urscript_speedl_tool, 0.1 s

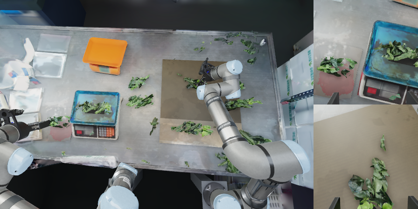R 224 1021 439, -43 88 18, 39 1 92, 87. L -615 752 107, -6 93 37, 99 0 16, 87. Camera 1137, -5 97 25, 100 5 0

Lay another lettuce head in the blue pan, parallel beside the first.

speedl(in_tool([0.038, 0.006, 0.239, 0.01, 0.02, -0.09]), a=5) # right
rq_move(0) # right
speedl(in_tool([0.000, 0.000, 0.000, 0.00, 0.00, 0.00]), a=5) # left
rq_move(1) # left
